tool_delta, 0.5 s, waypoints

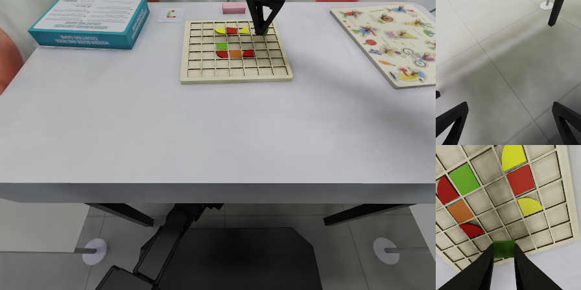R 91 229 414, -2 100 -1, 40 2 92, 23. L -19 651 227, 37 63 68, 83 12 -55, 99. Base. Camera 274, -1 87 49, 100 1 0

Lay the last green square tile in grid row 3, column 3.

R551481504500497467495 L500500500 B500500500
